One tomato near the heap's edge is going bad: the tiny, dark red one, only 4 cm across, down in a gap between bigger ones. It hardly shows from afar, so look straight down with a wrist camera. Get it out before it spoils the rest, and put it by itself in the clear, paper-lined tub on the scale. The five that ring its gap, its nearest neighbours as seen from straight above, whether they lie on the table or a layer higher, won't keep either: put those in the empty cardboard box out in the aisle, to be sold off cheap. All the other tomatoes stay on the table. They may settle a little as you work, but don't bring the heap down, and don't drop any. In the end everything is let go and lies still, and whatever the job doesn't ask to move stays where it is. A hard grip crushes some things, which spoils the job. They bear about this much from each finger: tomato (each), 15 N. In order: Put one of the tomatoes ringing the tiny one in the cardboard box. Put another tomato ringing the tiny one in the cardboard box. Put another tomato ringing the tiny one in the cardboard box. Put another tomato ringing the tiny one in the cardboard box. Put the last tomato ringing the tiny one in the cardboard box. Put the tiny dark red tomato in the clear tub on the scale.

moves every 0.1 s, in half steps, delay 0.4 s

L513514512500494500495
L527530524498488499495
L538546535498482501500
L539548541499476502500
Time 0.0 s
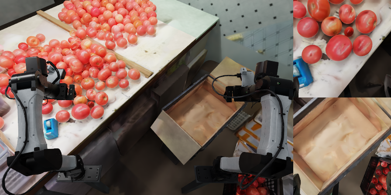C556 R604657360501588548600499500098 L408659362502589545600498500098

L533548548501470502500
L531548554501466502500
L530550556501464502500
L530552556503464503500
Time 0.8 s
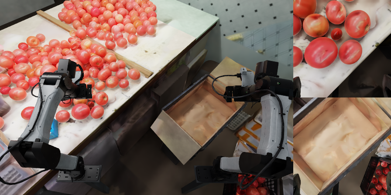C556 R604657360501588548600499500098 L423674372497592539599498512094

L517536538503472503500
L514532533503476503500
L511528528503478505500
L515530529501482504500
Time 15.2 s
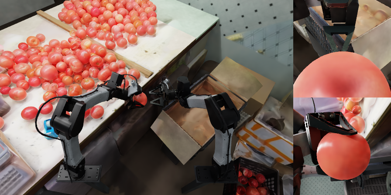C556 R505696382401511492511599499098 L498699383586551505508497400080

R471500507
R480500505
R482500504
R485500502
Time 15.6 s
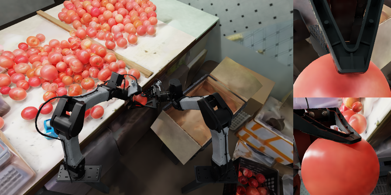C556 R497697381401511491511599499098 L498699383586551505508497400080

R483500502
R481500501
R481502501
R487500501500502500495
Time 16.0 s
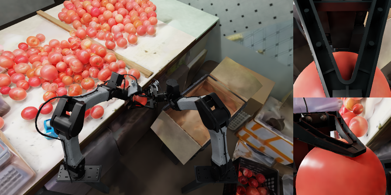C556 R494698381401511492511599499098 L498699383586551505508497400080

R494500500500502500495
R498498501500502500495
R499498502502500501495
R499498502502500501495
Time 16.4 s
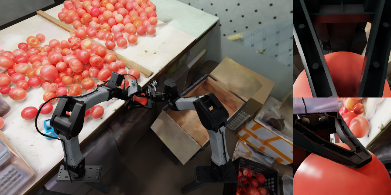C556 R491698381401511492511599499096 L498699383586551505508497400080

R499498502502500501495
R500500500500500500495
R500498500502500501495
R500498500502500501495
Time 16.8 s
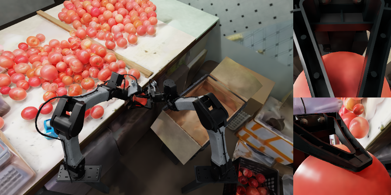C556 R490698381401511492511599499089 L498699383586551505508497400080

R500498500502500501495
R500498500502500501508
hold
hold
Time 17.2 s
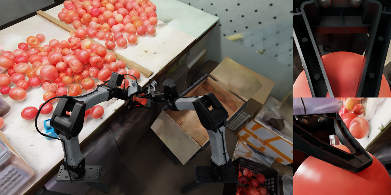C556 R490698381401511492511599499086 L498699383586551505508497400080

hold
hold
L499498502502500501516
L499498502502500501516
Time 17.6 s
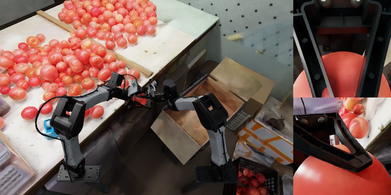C556 R490698381401511492511599499085 L498699383586551505508497400080

L498502499499500502510
R499492498 L499510498
R499490498 L497516495495500503500
R501490498 L497516495495500503500
R523490500 L477512494495498503500
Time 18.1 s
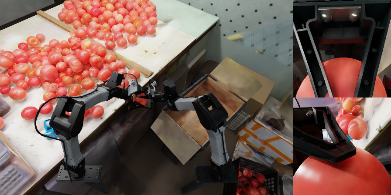C556 R490699382401512493512599498085 L498697384587550507508500400094

R547488502502500501500 L456508492495498505500
R568476500500502494500 L436506491492494506495
R585458500499504489500 L422504491490490508495
R580430497497508479500 L417506492484484512495
R570420486497510472500 L421510493481480516495
R565446480491514464500 L422518496476474520495
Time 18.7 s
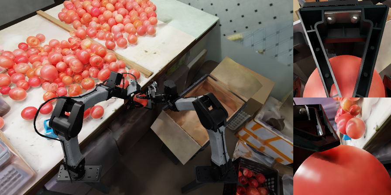C556 R494702382401514494514599496085 L494697385586551508509500400094

R563476482487516457500 L419522501475470524500
R566506485484520452500 L417522507474466528500
R574520487481522449500 L416518512474464528500
R576522485483524450500 L415512514474462528500
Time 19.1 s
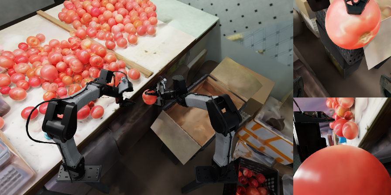C556 R506692383403525501525597495085 L482695386582555514519497402086

R576514487484524452500 L414510512474460526500
R576508487486524453500 L412512509474460526500
R576506487487524455500 L412512509474460526500
R576506487487524455500 L412512511474460528500
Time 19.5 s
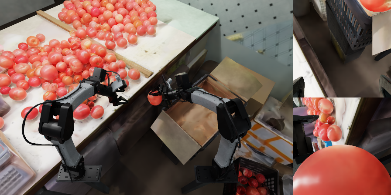C556 R514696381413548507547587484085 L471697390572566521535491407086

R576508485486524453500 L412512511474458528500
R576508487486524453500 L412520509472458528500
R578508486486524453500 L411528507468458527500
R581510485486526453500 L409534507466458526500
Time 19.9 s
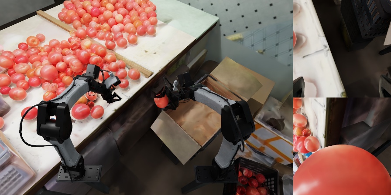C556 R522701380426566512562574474085 L460697393561575526551489414086

R581512483484528452500 L409540507466458528500
R581512483484528452500 L410542505466458528500
R582514481484530452500 L410540503466458528500
R584518481482530452500 L410538503466458528500
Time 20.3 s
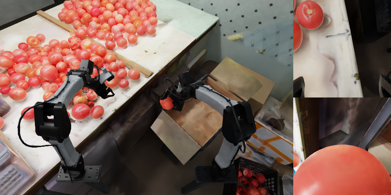C556 R533705380447583514575554462085 L446694397545584532569491428086

R584524479481530449500 L411536501466458526500
R565518480481524462500 L433536494471468521500
R562522479481522464500 L439536490472470517500
R559522474482522466500 L443534489475474516500
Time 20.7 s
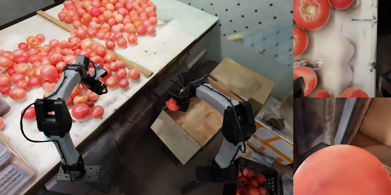C556 R542708379468593516580536452085 L434695401528591530582494443086

R556520476482522466500 L444532493475474516500
R550516476483518471500 L453530491478478513500
R544514477485516473500 L459532489480484511500
R541510478486514475500 L464532486481488507500
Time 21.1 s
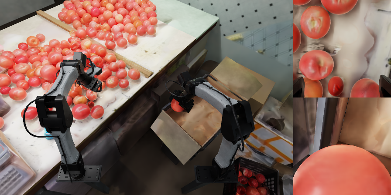C556 R548710379482597514580523444085 L427696403518595527588497453086

R540510476487514478500 L465530491484490506500
R537508477487512478500 L467530493484492504500
R538508475487512478500 L469530494486492505500
R538510475485512477500 L471530492486494505500
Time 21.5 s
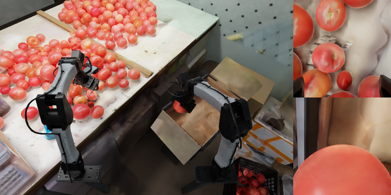C556 R553713379493599512578512439085 L421696404511596524592499461086

R536508474487512480500 L475530491486496505500
R531506477488510482500 L482528491487496503500
R527502476488508484500 L486528490487498503500
R525502478489506487500 L489530489487498503500
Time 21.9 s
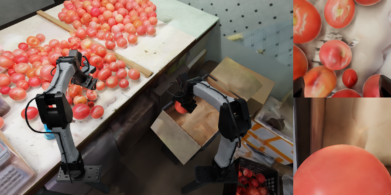C556 R556714379499599511577508436085 L417696404510597523593500463086

R523502477489506489500 L488530491487498503500
R523502477489506489500 L488530491487498503500
R520502479489506489500 L490526491489498503500
R515500481490504491500 L494514492493498502500
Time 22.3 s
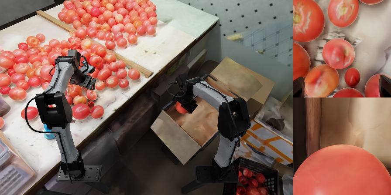C556 R556714379501599511576506435085 L416696404509597523593500464086

R512500487493502494500 L497502495
R507500489
R503500495
hold
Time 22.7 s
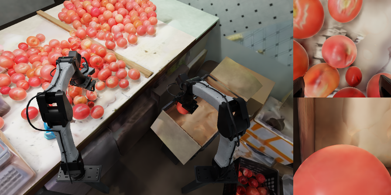C556 R558714377505600507575501433085 L415700404508598518594499465086

hold
hold
R509520498 L501520502500508500500
R517540498 L500538506500516500500
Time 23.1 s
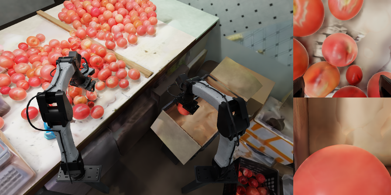C556 R559714376507600505574499433085 L415700403508598518594499465086

R526564497 L502562509500518500500
R532576498 L504576516502518499500
R528580505 L507584521502514499500
R520584510505498503500 L509584527505510497500
R509588511505496503500 L511570528505508497500
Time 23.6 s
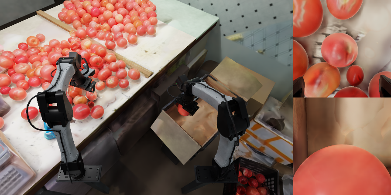C556 R560717375507600505574498433085 L414702403508598517592499462086

R504590509505496503500 L512560526507506496500
R499578510505496503500 L512550524507504496500
R497568510505496503500 L516548519505504495500
R497554510505498503500 L516546519503504497500
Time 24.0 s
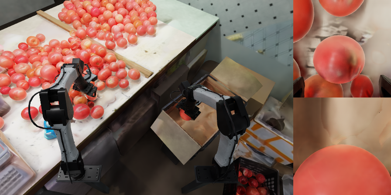C556 R565731374508600503573497432085 L414715404508599514590499457086

R498550508 L517546515503504497500
R501536504501498502514 L516536510503502497495
R502526501501498502513 L513524506501502496495
R503516497500498500508 L513514506501502496495
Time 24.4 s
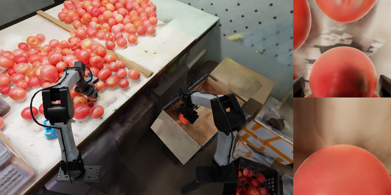C556 R565741375507600505574498433085 L414721406508598516590500457086

R504516493 L513512506501502496495
R505516489 L513512506501502496495
R505516489 L511512505501502496495
R506516487 L509512505501502496495
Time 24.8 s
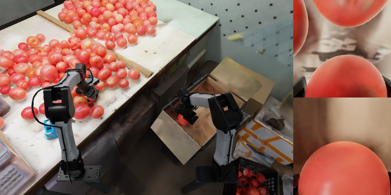C556 R565743376506600507574500432097 L414724407508598517590500457081

R505514489 L507508504501502498495
R504510493 L504504501501500498495
R501504496 L502502501500500500495
L500502500500500500495
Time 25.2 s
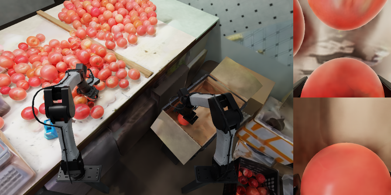C556 R565744376507600507574500433098 L415725407509598517590499456074

L498500499500500500495
L498500499500500500495
L498500499500500500495
L500500500500500500495
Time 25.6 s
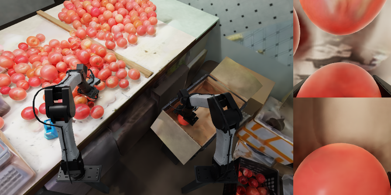C556 R565745375507600506574499433098 L416726407510598517590498456067

L500500500500500500495
hold
L498500499502500501508
R500482500 L500484500
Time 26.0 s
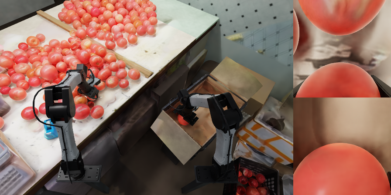C556 R565745375507600506574499433098 L416726407510598517590498456064

R500466500 L500466500
R500446500 L500444500
R498424506 L498424499
R495412511 L500412500
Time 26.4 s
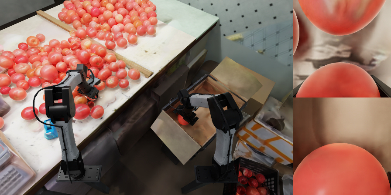C556 R565745375507600506574499433098 L416726407510598517590498456063

R495410511505500503500 L500406500
R496434507 L499424496
R499458504 L500438494
R499472504 L500452492
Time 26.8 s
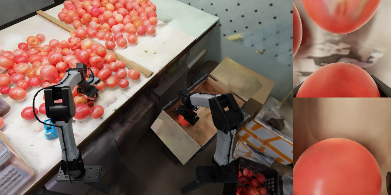C556 R566740374508600504574497433098 L416722408510598516590498456063

R496474507 L500454494
R495474511505500503500 L499454498
R494474513505500503500 L499454502506500502500
R494476513507500504500 L500458506508500502500
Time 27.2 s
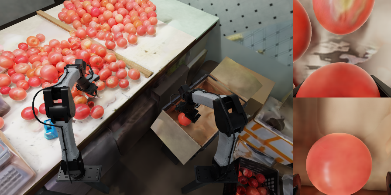C556 R566735374508600503574496433098 L416718408510598515590497456063

R495482509505500503500 L498474506
R497490503 L498494499
L499508498
L499512498
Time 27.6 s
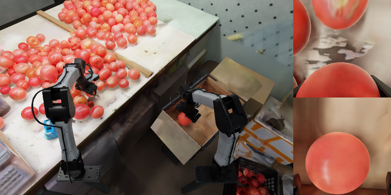C556 R566733375507600504574497433098 L416713408510598516590498456063

L498510499
L500510500
L500510500
L500510500
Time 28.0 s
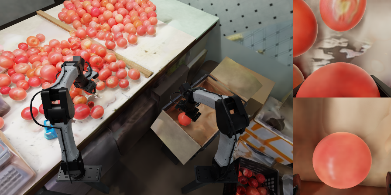C556 R565732375506600506574499433098 L416711408510598518590499456063

L500510500
L500510500
L500510500
R493480502501498504495 L522506494502508492500
R487458503502494509495 L544502489508518486500
R476434504505490514495 L567496483512526478500
R470420504505488518495 L585472486521534475500
R462418502506486524495 L593450494529536470500
R457424499505482526500 L596442499534538468500
R452432495504480532500 L596448497532538465500
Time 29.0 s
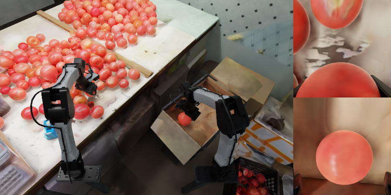C556 R564728376503600507576502435093 L419716404513598514588495452063

R445434497505476535500 L595456493530538467500
R437440502506474539500 L598458491528538466500
R432444505509472542500 L598456491528538464500
R428450505511472544500 L600452492530538465500
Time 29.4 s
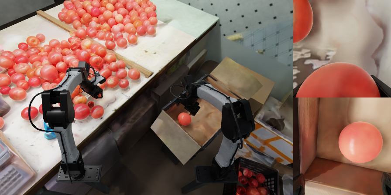C556 R559716378492599511579513440088 L430713402526595519579491440063

R425454509512472547500 L598450489531538463500
R424456515516472550500 L598448489531540463500
R420458520517470550500 L598446489531540463500
R420460520519470551500 L599446487531540461500
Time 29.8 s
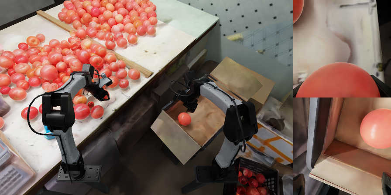C556 R551708378474596511581528449088 L442712398541589520567486427063

R420464520519470551500 L599446485529540460500
R419468517517470550500 L600444483529540460500
R419474515516470550500 L600442483529540460500
R418482513515468552500 L598444481529540460500
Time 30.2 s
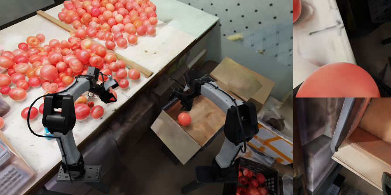C556 R542703379453588511579547460088 L455710395555581520552485416063

R420488513513468551500 L597444479530540458500
R420488512513468551500 L597444479528540458500
R419488507514468549500 L593446478527540460500
R437490504510474538500 L571452484522530466500
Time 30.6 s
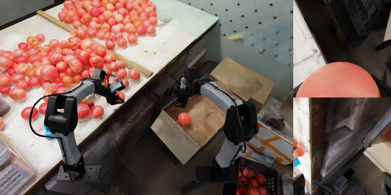C556 R531697382431572510568569476088 L470708392570570515533488406063

R440490500509474536500 L562462484516522473500
R446490500510476534500 L556470484510516480500
R448492502510478532500 L556474484507514483500
R454490502509480527500 L547474488504510485500
